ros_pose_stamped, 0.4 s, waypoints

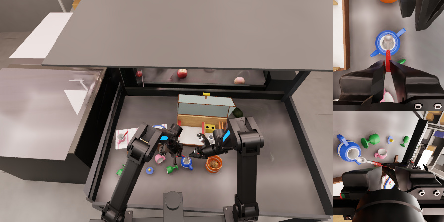R 314 -100 215, 6 77 -63, -22 63 74, 28. L 347 -42 160, -3 -35 -94, -99 12 -1, 7. Camera -84 30 1219, 57 0 -82, -3 -100 -2
right_pose: {position: {x: 0.3136, y: -0.0995, z: 0.2155}, orientation: {x: -0.088, y: 0.900, z: 0.420, w: 0.077}}
right_gripper: {position: 0.0276}
left_pose: {position: {x: 0.3468, y: -0.0416, z: 0.1600}, orientation: {x: 0.650, y: -0.739, z: 0.123, w: 0.130}}
left_gripper: {position: 0.0074}

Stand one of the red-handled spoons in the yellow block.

right_pose: {position: {x: 0.3081, y: -0.0507, z: 0.2484}, orientation: {x: 0.096, y: 0.852, z: 0.504, w: 0.105}}
right_gripper: {position: 0.0273}
left_pose: {position: {x: 0.3421, y: -0.0130, z: 0.2030}, orientation: {x: 0.718, y: -0.592, z: 0.256, w: 0.260}}
left_gripper: {position: 0.0000}
